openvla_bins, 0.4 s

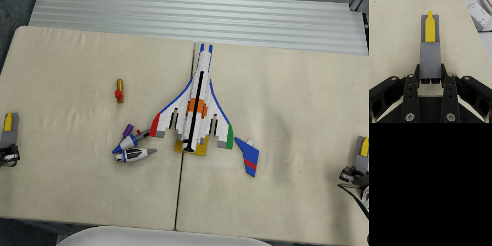R 475 135 942, 22 -19 96, 93 33 -15, 34. L -501 73 976, -6 -21 98, -99 10 -4, 34. Camera 962, 0 -40 -92

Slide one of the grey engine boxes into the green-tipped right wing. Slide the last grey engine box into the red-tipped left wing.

81 130 122 129 124 122 0 156 129 119 128 130 132 0
